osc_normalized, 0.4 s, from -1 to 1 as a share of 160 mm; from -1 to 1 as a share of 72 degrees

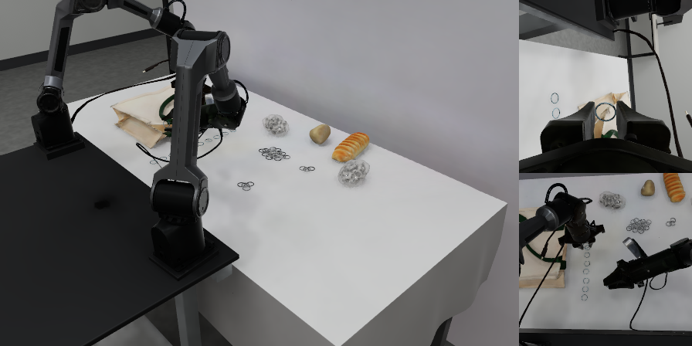R 209 71 165, -25 89 -37, 9 40 91, 21. L 355 164 130, 6 2 -100, -32 95 0, 21. Camera -383 -967 727, 56 64 -52, 75 -66 0

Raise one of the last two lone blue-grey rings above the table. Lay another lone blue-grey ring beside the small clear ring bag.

[0.000, 0.000, 0.000, 0.000, 0.000, 0.000, 0.66, 0.646, 0.078, -0.203, 0.027, -0.072, -0.009, 0.79]
